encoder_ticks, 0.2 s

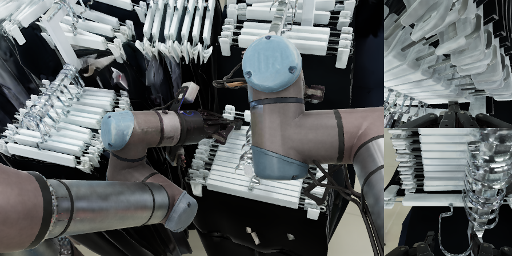R joints 106 -98 115 -140 -99 14, 500 -14 1262, 57 0 -82, 0 100 0, 54. L joints 68 -87 144 -203 -111 2, 478 102 1157, 59 -62 -51, 63 76 -18, 1. Camera -37 -91 1860, 53 33 -78, 33 -93 -17
3249,931,3352,457,924,2203,54,2825,1057,3685,-259,790,2069,1

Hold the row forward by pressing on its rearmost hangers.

3290,959,3331,456,901,2238,44,2825,1057,3685,-259,790,2069,0
